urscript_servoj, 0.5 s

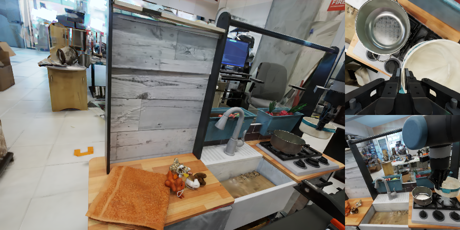R joints -223 -43 78 -127 -88 -75, 636 -399 289, 4 1 -100, 53 -85 1, 7. Camera 268 480 504, 84 -39 -37, -36 -92 15
servoj([-3.8915, -0.7425, 1.3607, -2.2104, -1.5390, -1.3026])
rq_move(235)

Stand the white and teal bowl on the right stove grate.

servoj([-3.9037, -0.6846, 1.3068, -2.2104, -1.5422, -1.3351])
rq_move(254)
